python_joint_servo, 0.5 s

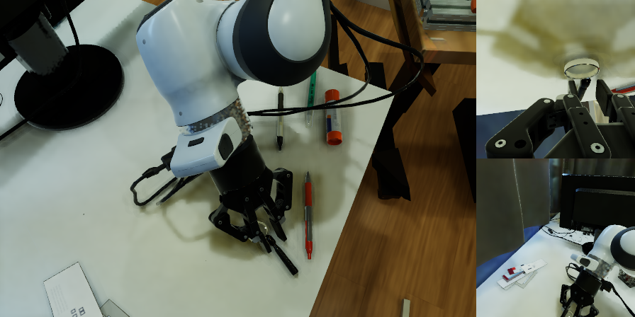R joints 19 82 48 -73 -4 143 -95, 672 -358 18, 54 44 -72, -64 77 -1, 27. Camera 811 -398 544, -46 -4 -89, -8 100 0
arm.servo_j([0.335, 1.425, 0.834, -1.270, -0.068, 2.497, -1.662])
arm.gripper.move(0.027)

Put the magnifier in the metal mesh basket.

arm.servo_j([0.332, 1.420, 0.833, -1.279, -0.067, 2.502, -1.663])
arm.gripper.move(0.000)
